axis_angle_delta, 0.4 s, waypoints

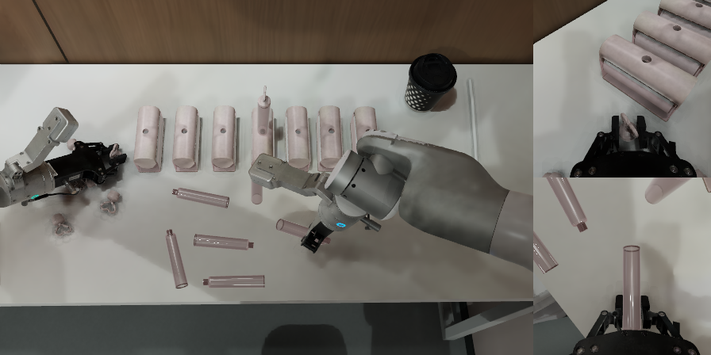R 422 -86 51, 8 17 -98, 87 -49 -1, 20. L 585 280 19, 57 -65 -50, -75 -66 0, 21. Camera 146 3 872, 42 -1 -91, 1 -100 2

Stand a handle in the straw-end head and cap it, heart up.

right position: -0.3 -1.0 -2.5; rotation: -0.87 0.49 0.00 19.0; gripper: 1.6
left position: 0.0 0.0 0.0; gripper: 0.0
